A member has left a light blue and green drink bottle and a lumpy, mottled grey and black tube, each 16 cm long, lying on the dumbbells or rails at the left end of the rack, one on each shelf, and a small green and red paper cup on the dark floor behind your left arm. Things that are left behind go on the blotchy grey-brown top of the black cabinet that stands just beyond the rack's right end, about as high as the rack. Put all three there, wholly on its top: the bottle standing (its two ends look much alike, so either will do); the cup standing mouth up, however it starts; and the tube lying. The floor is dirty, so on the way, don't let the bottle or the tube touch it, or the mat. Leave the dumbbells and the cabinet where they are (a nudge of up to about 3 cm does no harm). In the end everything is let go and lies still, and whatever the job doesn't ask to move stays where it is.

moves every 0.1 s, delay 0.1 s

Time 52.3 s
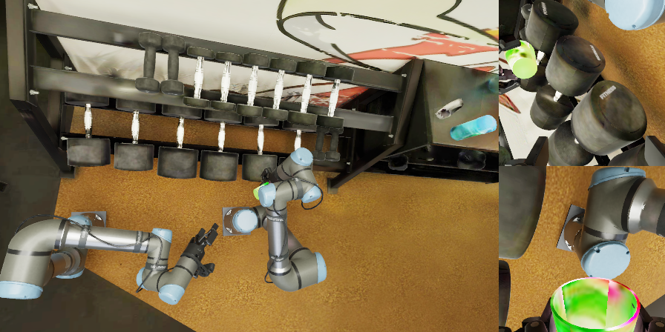C571 R606817289487594470541477412064 L543812251549549572452584476084

R563470531516497487490
R563469531515497488490
R563467530514497487490
R564466529514497487490
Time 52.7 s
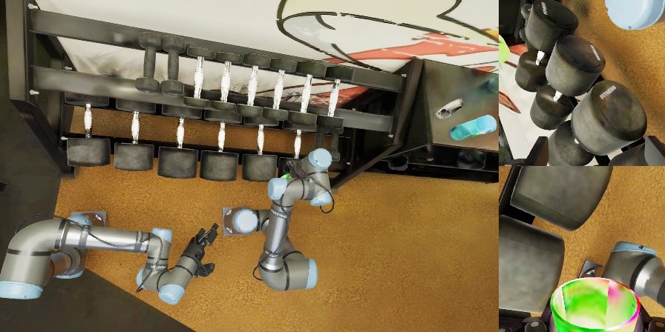C571 R629806300504599489542488410064 L543812251549549572452584476084

R563464526513497487490
R563463525513498487490
R562463524512498487490
R562462524512498486490
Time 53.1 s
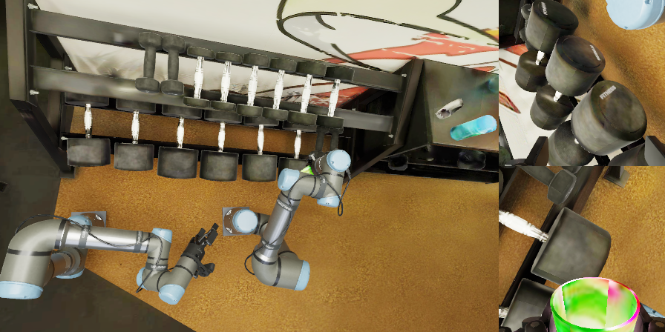C571 R652793310521598506543496410064 L543812251549549572452584476084

R563461523511498486490
R563460522510498486490
R563460521510498486490
R562459520510498486490
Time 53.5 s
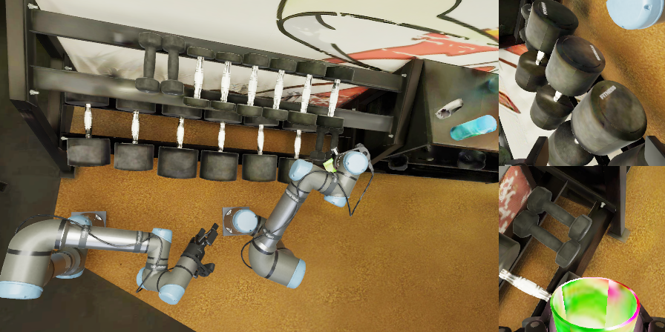C571 R675779318537591520546501411064 L543812251549549572452584476084

R562459519510498485490
R563459518510498485490
R564459517510498485490
R563459516510498485490
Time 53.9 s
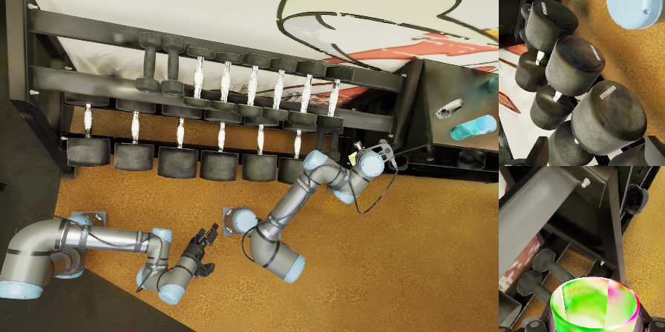C571 R698764325553579532548504413064 L543812251549549572452584476084

R563459515509498484490
R563459515509498483490
R564459515510498483490
R564459514510498483490
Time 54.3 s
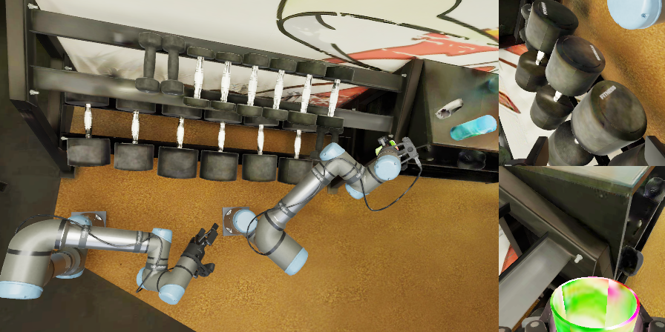C571 R721748331566562543552504414064 L543812251549549572452584476084

R565460513510498482490
R565460513510498481490
R566462512511498480490
R567463512511497479490
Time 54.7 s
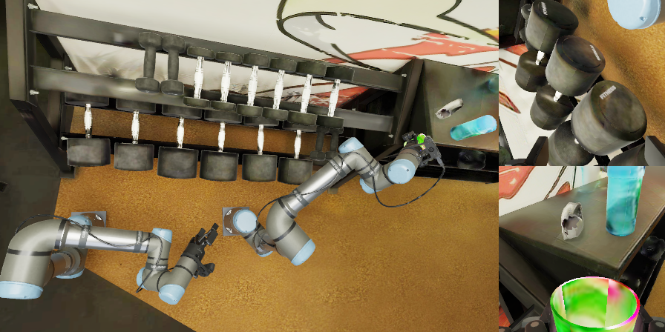C571 R745733336577538551555503416064 L543812251549549572452584476084

R566477516509498483490
R563490521506498487490
R551504524503499494490
R542509524501500497490
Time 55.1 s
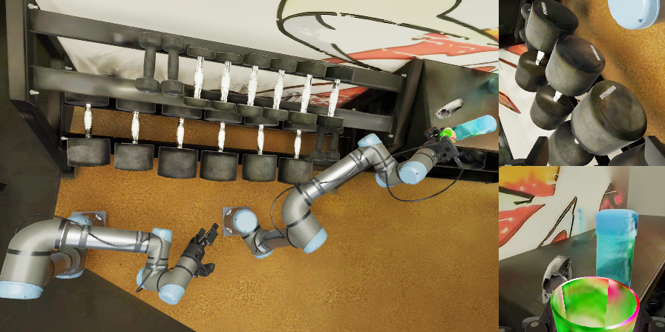C571 R768726342581517556557500418064 L543812251549549572452584476084

R527510519
R520508514
R509504507
R504502504
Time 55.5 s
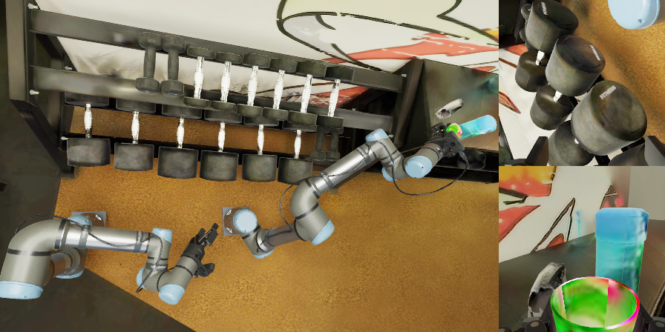C571 R778729349581515556557500418064 L543812251549549572452584476084

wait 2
R503502503
R506504505
R511506508
R514507510
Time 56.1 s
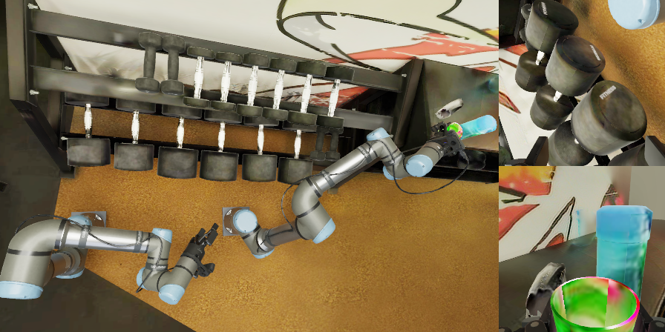C571 R780730350581516556557500418064 L543812251549549572452584476084

R514509510
R513510509
R509511506
R507511505
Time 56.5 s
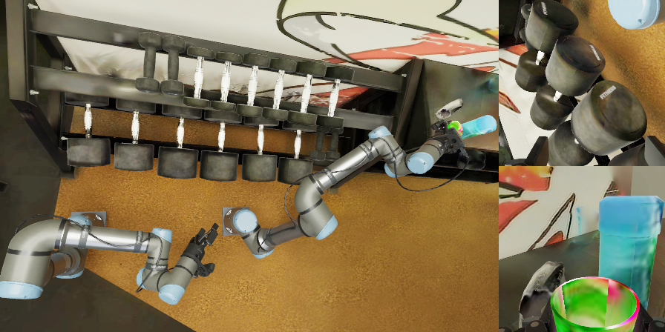C571 R785733353581516556557500418064 L543812251549549572452584476084

R504509502
R502503501
hold
hold
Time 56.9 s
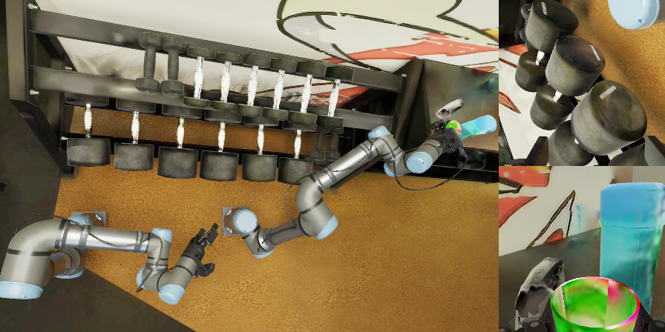C571 R786735354581516556557500418064 L543812251549549572452584476084

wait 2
R501501500500500500519
R500500499500500500519
R500500499500500500519
R500500500500500500514
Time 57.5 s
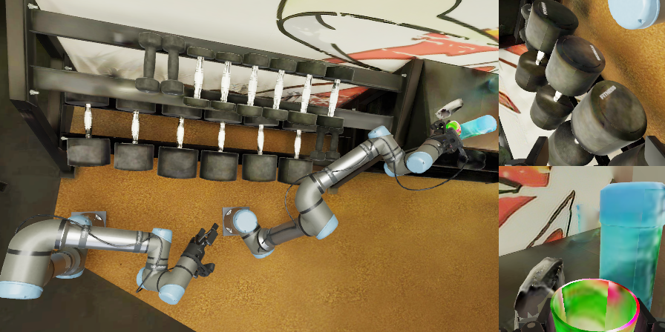C571 R786735354581516556557500418074 L543812251549549572452584476084

hold
hold
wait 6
R495499497
R491497494
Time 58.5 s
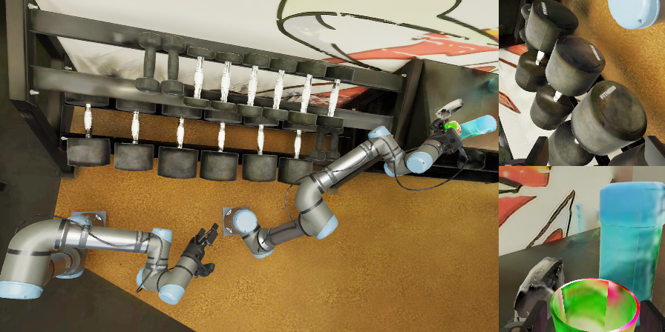C571 R786735354581516556557500418082 L543812251549549572452584476084

R484495489
R480494486
R473493482
R469491479
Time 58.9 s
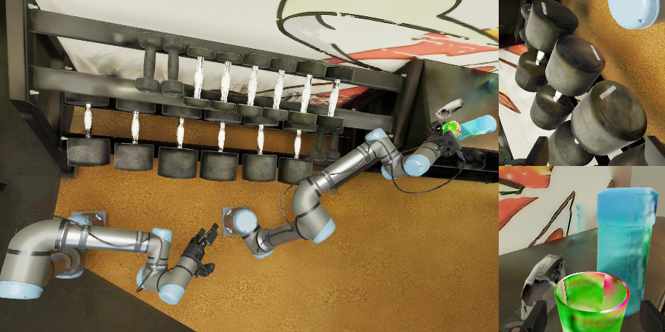C571 R780734350581516556557500418082 L543812251549549572452584476084

R463490476
R461489474
R463490476
R467491478
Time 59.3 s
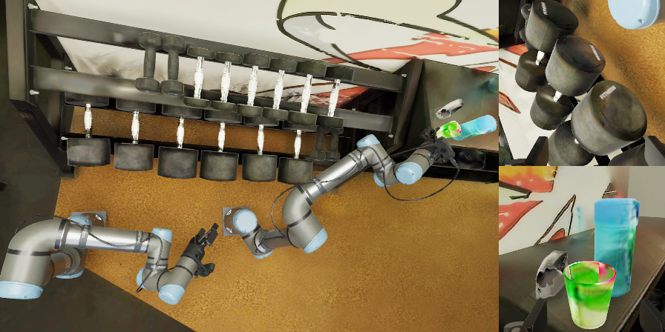C571 R768731341581516556557500418082 L543812251549549572452584476084

R475494484
R482495488
R492498495
R496499498
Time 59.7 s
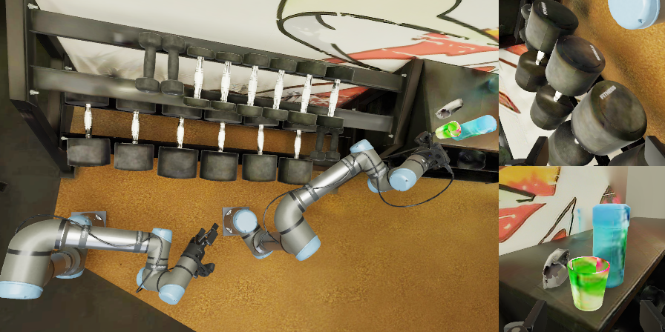C571 R759729336581516556557500418082 L543812251549549572452584476084

hold
hold
hold
hold
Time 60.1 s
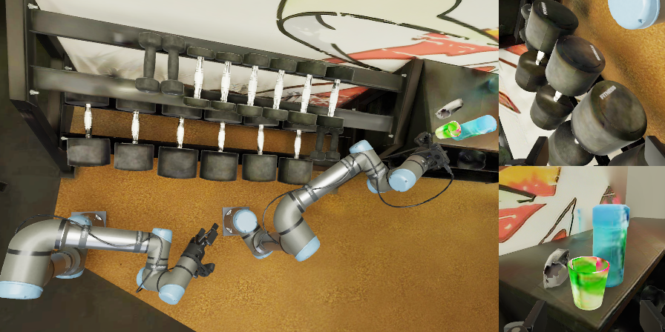C571 R759729335581516556557500418082 L543812251549549572452584476084

hold
hold
hold
hold
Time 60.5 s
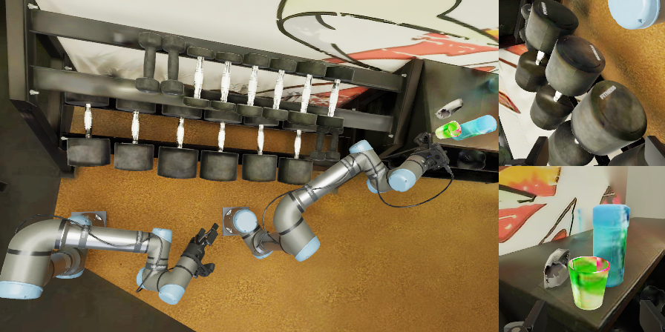C571 R759729335581516556557500418082 L543812251549549572452584476084

hold
hold
hold
hold
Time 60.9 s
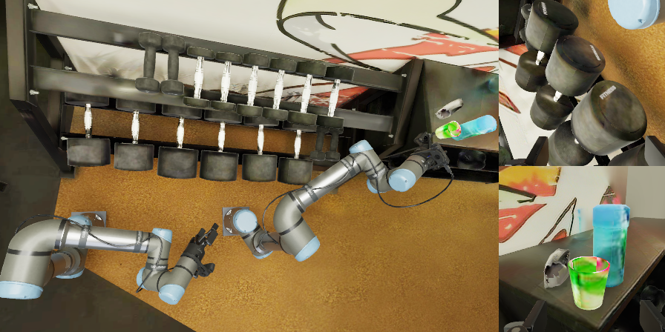C571 R759729335581516556557500418082 L543812251549549572452584476084

done
